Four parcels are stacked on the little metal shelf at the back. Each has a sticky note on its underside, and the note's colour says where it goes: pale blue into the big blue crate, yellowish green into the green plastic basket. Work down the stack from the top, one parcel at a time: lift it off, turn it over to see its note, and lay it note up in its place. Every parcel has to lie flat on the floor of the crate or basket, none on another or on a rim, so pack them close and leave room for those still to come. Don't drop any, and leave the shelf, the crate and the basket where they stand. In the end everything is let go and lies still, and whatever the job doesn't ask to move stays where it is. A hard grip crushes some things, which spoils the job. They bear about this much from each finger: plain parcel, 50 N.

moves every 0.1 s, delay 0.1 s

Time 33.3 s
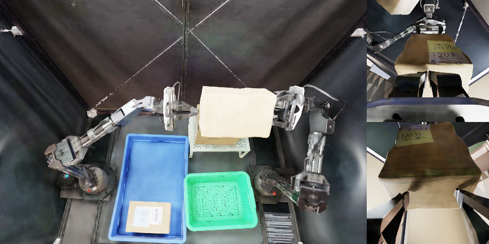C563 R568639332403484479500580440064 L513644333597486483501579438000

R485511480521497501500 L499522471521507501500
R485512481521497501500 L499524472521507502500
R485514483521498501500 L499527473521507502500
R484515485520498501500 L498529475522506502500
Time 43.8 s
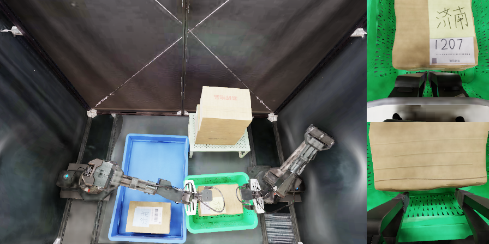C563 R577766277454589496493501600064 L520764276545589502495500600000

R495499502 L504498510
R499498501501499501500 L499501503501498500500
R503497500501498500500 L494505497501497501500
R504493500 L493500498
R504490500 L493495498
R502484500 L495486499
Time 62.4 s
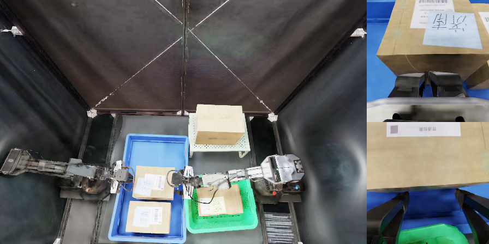C563 R491762294437577505505498600064 L441759298572569497505499600000

R494494502501499504500 L502504502
R494494502501499504500 L502503502
R493493502501499503500 L503503502
R494493502501499503500 L503503502
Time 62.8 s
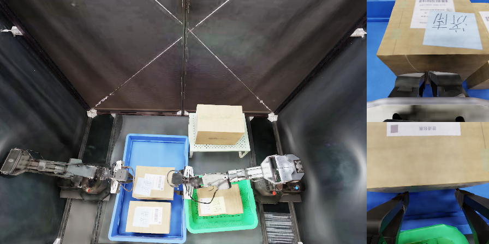C563 R491762294436577505505498600064 L441760298572569497505499600000

R494493502501499503500 L503503502
R494493502500499503500 L502503502
R494493502500499503500 L502503502
R494493502501499503500 L502503502
R494493502501499503500 L502503502
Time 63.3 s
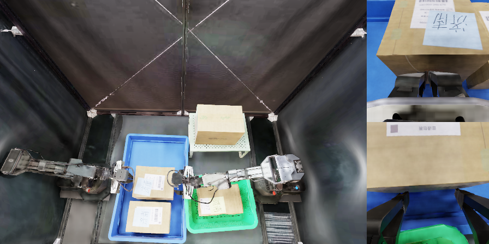C563 R491762294436577504505499600064 L441760298572569497505499600000

R494493502501499503500 L503502502
R494494502 L503502502
R499495500501499502500 L499504500502500501500
R504497497501499500500 L494507498502500502500
R505493496 L494502498503501502500
R505489497 L494500500504502503500
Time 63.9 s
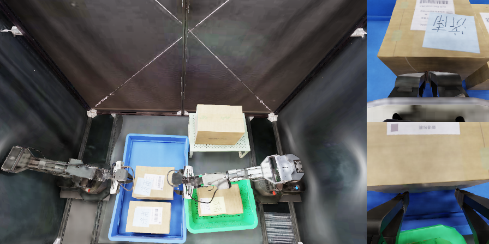C563 R491762294436577505505498600064 L440759297572569497504501600000

R505481497 L496493502503501502500
R504475497 L499486503
R505464498500500502500 L498476502
R506453498499500502500 L497468502502500501500
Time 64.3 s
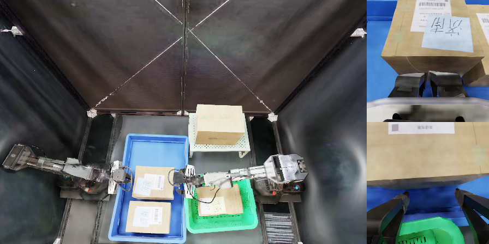C563 R493758295437578505505498600064 L438756297571570498503500600000

R516445503494504501500 L499462504496494502500
R524441507490509501500 L501459507491489502500
R537442515482515500500 L507467512485482501500
R546445520477519499500 L513476515482477501500
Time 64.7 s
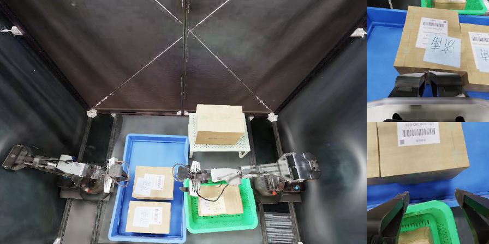C563 R501739296438578502515509598064 L438740298571570497492511599000

R554450521473521498500 L519484518479475502500
R558456520473521497500 L522488518479476502500
R560461520474520497500 L525491522478476501500
R562464519475520497500 L527492522477477500500
